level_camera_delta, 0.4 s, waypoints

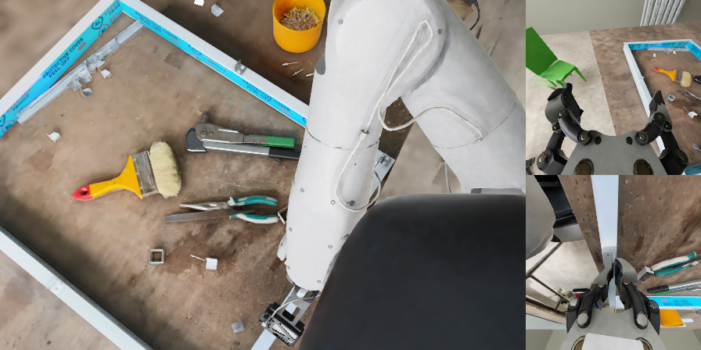R 78 872 99, 0 100 0, -81 0 58, 2. L -366 686 -157, -68 27 68, 70 -4 71, 121. Camera 945, 0 95 32, 100 0 0

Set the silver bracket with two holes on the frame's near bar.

R500501500500500500523
